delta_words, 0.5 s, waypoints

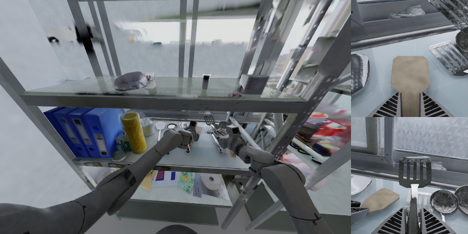R 293 437 547, -8 33 94, 99 -10 12, 20. L 166 513 627, 37 53 77, 90 1 -44, 23. Base. Camera 541, 0 50 87, 100 -1 0

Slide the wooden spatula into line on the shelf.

R tipaway 0 close 20 L left 9 down 2 near 2 ccw 20 close 23 B500500500
